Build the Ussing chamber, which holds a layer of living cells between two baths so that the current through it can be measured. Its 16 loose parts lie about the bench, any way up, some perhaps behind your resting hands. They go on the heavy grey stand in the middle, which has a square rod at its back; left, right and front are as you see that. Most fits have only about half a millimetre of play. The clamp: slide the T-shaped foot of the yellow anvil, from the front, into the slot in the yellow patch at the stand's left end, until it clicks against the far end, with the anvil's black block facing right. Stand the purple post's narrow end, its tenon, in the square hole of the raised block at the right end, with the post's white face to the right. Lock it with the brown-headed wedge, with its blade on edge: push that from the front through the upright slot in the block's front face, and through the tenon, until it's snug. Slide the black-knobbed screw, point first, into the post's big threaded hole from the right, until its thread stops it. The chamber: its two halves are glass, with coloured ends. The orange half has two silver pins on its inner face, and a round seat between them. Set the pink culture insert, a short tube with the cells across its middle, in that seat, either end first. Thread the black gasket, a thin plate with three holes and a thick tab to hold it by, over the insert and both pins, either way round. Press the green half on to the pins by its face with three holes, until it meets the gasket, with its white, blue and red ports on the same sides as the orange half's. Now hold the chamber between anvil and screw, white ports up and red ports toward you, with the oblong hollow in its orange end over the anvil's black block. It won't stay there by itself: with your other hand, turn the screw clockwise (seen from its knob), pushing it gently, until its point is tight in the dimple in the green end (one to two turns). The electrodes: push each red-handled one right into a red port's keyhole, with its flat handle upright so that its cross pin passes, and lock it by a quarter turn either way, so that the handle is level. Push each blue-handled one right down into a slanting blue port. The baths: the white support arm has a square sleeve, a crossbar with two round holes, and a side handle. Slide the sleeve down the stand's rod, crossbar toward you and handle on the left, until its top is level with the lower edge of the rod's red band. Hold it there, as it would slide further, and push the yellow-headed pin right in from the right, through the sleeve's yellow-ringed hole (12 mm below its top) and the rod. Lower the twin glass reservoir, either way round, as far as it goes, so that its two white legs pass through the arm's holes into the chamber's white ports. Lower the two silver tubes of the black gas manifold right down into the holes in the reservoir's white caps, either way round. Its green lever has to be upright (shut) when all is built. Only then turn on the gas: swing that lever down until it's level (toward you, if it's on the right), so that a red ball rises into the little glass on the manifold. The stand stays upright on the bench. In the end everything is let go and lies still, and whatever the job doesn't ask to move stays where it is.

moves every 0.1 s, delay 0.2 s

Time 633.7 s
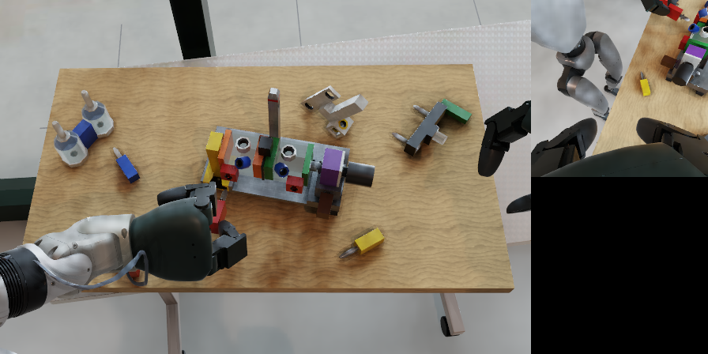C563 R553642316440572466465515593040e577631267 L482662317529577558593491465013e428618277

L501500503513500497491
L502498505518500496491
L503496506520500496491
L503495505514501497491
L502495503508501498491
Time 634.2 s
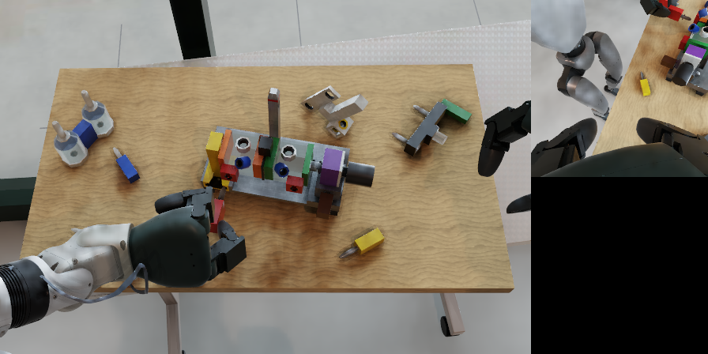C563 R553642316440572466465515593040e577631267 L482663318530566569594493465013e427621277

L502496502503501499491
L502498500
L502498500
L502498500
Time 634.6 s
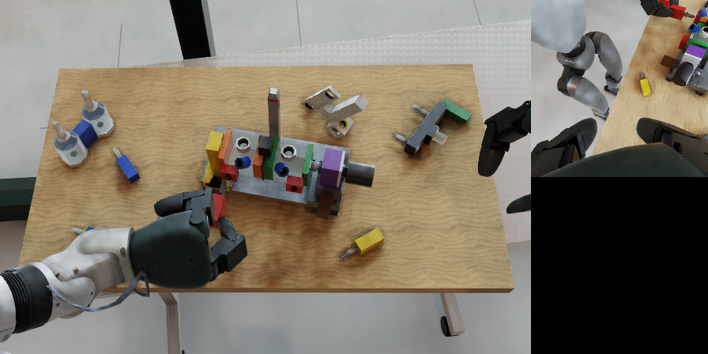C563 R553642316440572466465515593040e577631267 L482663319531562572593494465013e428622277

L502499500
hold
hold
hold
hold
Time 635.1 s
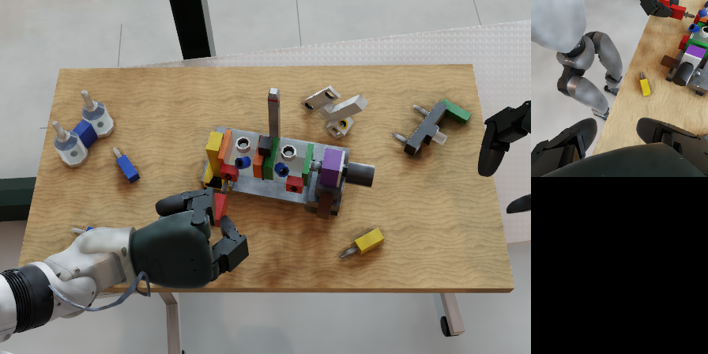C563 R553642316440572466465515593040e577631267 L482662319532561573593494464013e428622277

L501500500501500503491
L501500501502501505491
L502499500501501504491
L501500500
L501501501
L500500502
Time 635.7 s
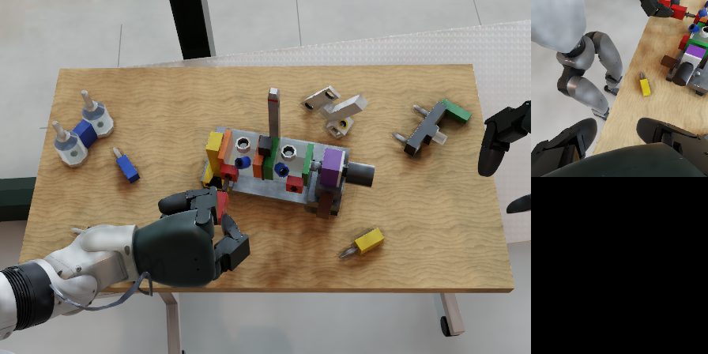C563 R553642316440572466465515593040e577631267 L483662319530561574593498464013e428622278

L500500503
L500500503
L500499504
L500499505
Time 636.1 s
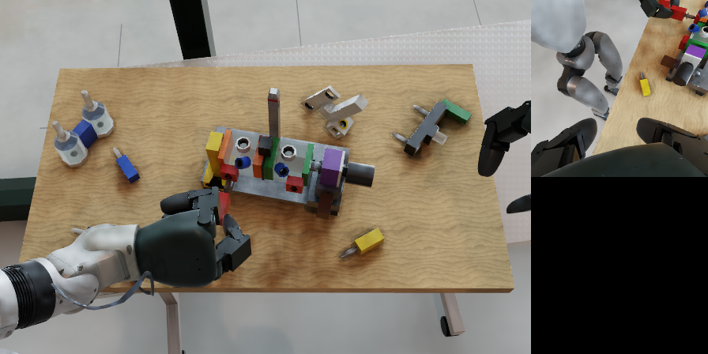C563 R553642316440572466465515593040e577631267 L483662319530561573593498463013e428622278

L501499506
L502498508
L502497507
L501496507
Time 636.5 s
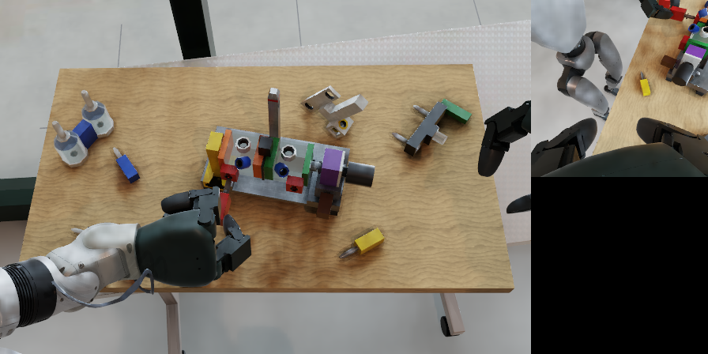C563 R553642316440572466465515593040e577631267 L483663319531562572592498462013e428622278

L501495505
L502495505
L502495505
L502495505
L502495504
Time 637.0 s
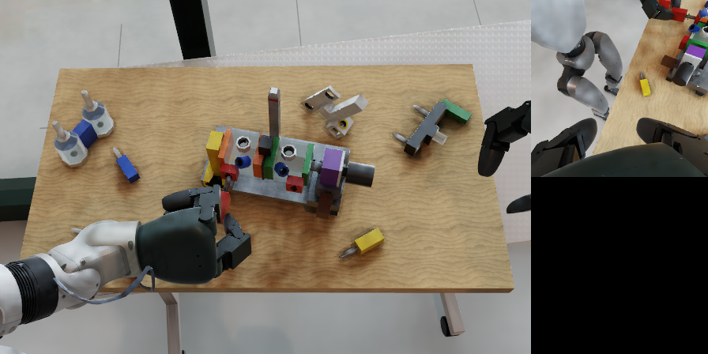C563 R553642316440572466465515593040e577631267 L483663320530563572593498462013e429622279

L501495504
L501495504
L501495504
L502495504
L502496503
L501496503
L501496502
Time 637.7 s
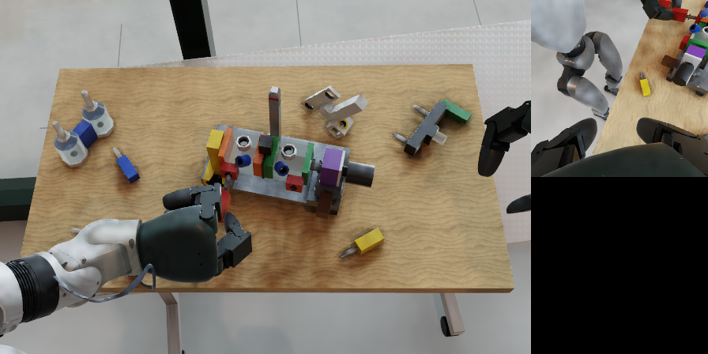C563 R553642316440572466465515593040e577631267 L483663321530563572593499463013e429622279

L501497502
L501497502
L500497502
L500497501
L500498501
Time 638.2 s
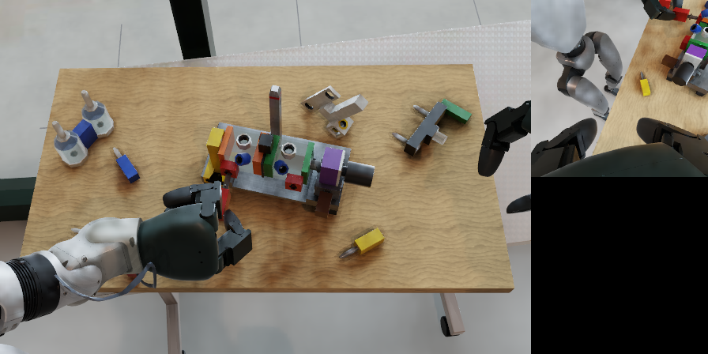C563 R553642316440572466465515593040e577631267 L483663321529562572593499463013e429622279

hold
hold
hold
hold
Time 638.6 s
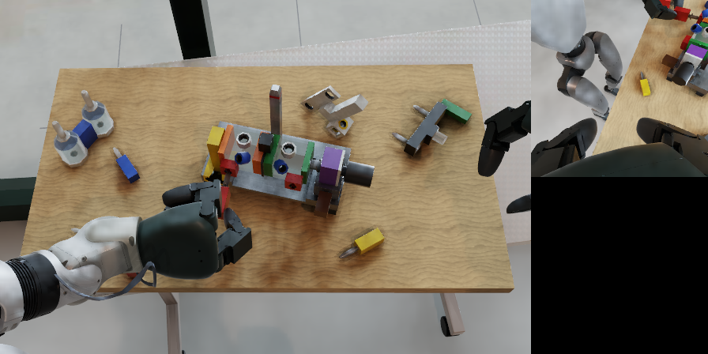C563 R553642316440572466465515593040e577631267 L483663321530561573593499463013e429622279

hold
L499500497500502500491
L498500495501503500491
L497501494501505500491
L495507491498505501491
L495508489498506501491
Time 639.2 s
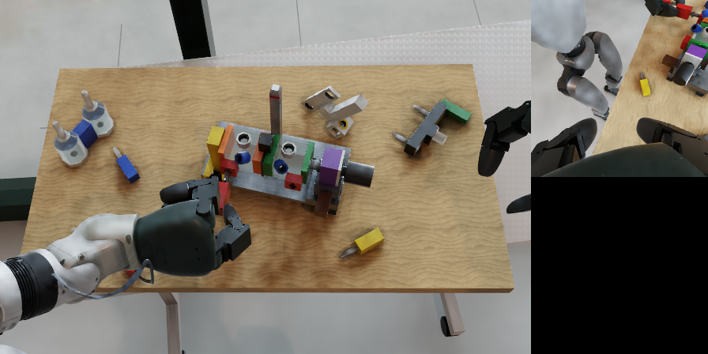C563 R553642316440572466465515593040e577631267 L483660322532558575592498462013e429621279

L495509488497506501491
L496511490496504502491
L495513492495501503491
L495514493495500504491
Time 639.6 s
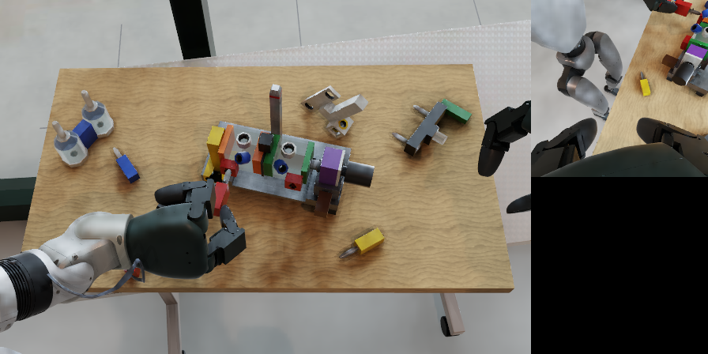C563 R553642316440572466465515593040e577631267 L483659320539555574589497455013e428621278

L495514493494500503491
L495514493494500503491
L495514493494499503491
L496511494495500503491
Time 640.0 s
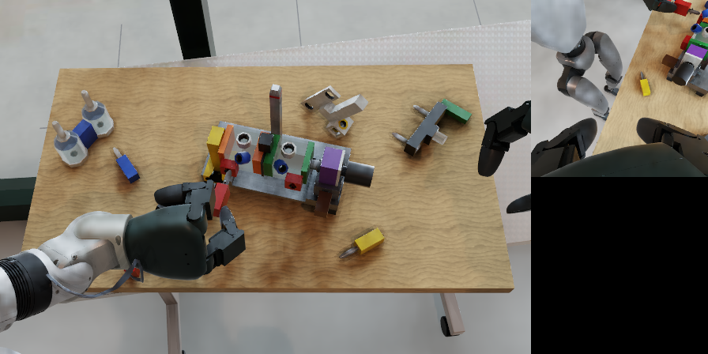C563 R553642316440572466465515593040e577631267 L482659320539556573589497455013e428621278

L497507496497500502491
L499504497
L500502499
hold
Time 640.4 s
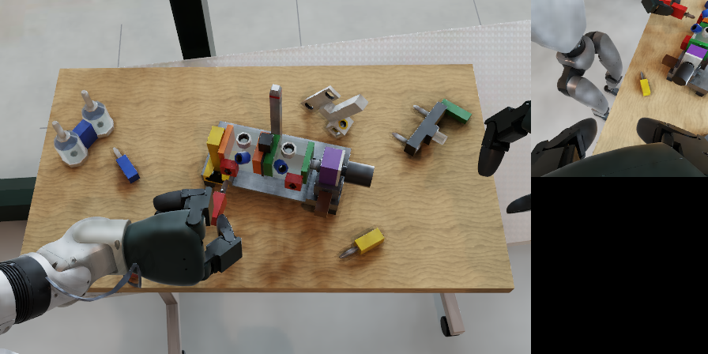C563 R553642316440572466465515593040e577631267 L481662319537559571590498455013e428621278

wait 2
L501500501503499499491
L501499503505499498491
L501498505507499497491
L502496507508499497491
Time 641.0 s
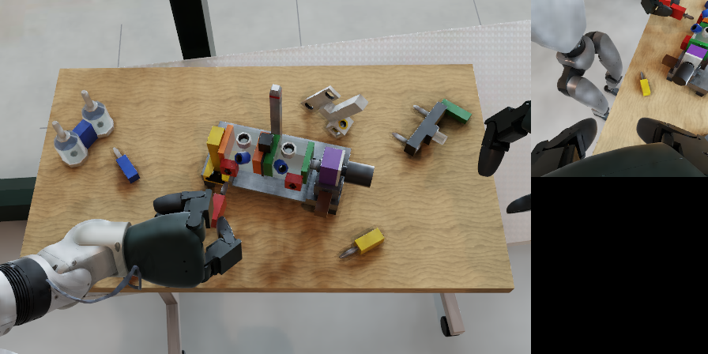C563 R553642316440572466465515593040e577631267 L481663319537557573590498456013e428622278

L502496505506499498491
L501496504504500499491
L500497502
L500498502
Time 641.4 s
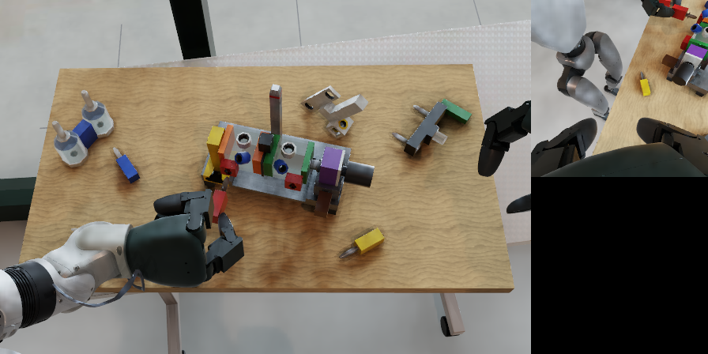C563 R553642316440572466465515593040e577631267 L481662320537553576590499457013e428624278

L501498501
L501498501
L501498500
hold
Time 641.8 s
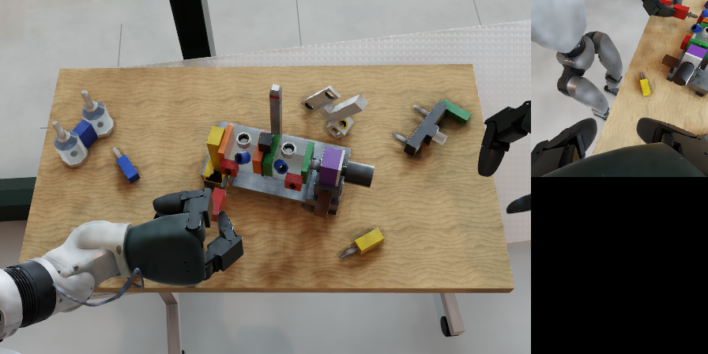C563 R553642316440572466465515593040e577631267 L481662320538552576590499456013e428624278

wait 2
L501498500
L501497500
L501498501
L500498502
L500499503
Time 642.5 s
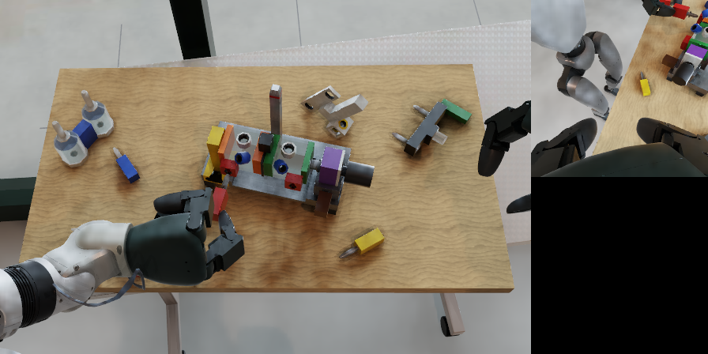C563 R553642316440572466465515593040e577631267 L482662320538552577590499456013e428624278

L501499504
L501499505
L500499505
L500499505
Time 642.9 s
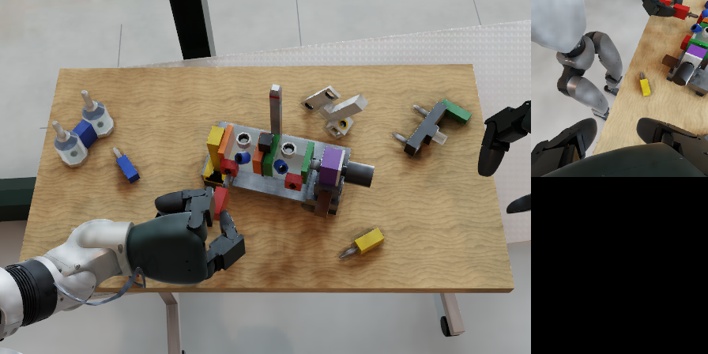C563 R553642316440572466465515593040e577631267 L482662320538552576590499456013e429624278

L500499505
L500498504
L500498503
L501498503
